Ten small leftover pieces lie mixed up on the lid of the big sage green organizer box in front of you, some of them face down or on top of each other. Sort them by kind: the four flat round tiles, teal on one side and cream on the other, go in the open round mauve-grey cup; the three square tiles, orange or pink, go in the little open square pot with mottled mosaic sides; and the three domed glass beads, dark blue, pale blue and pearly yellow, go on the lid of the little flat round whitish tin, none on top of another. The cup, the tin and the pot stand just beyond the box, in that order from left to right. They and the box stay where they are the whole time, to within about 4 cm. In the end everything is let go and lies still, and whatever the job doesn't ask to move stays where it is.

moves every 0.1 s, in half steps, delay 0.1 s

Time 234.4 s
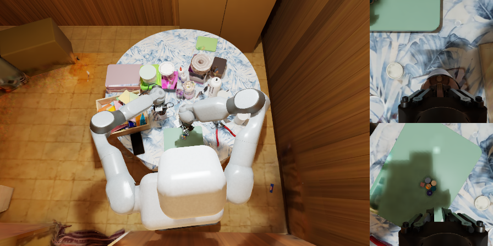C572 R502815341500600501445499584019e569678329 L458825375500600500401500490012e403713314

R486536467498506502500e459496510 L500510500500500500505
R501522490 Le506490504
R500508494 Le506488504
hold
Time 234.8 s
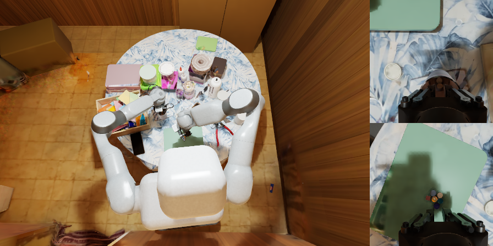C572 R500819335500600500452500588019e566679330 L458828375500600500401500490018e404713315

hold
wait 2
R500510498 L502484500
R502520498 L502466500
R502524498e468490504 L500438502
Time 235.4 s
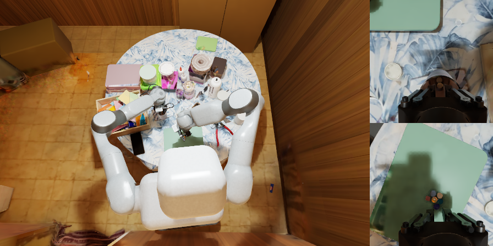C572 R500820335499600500452500588019e565679330 L458826375500600500401500490018e404711315

R502524498e460484502 L498422500
R504512504 L496414498
R502506504 L493420490
R500502504500500500491e478484499 L468444462
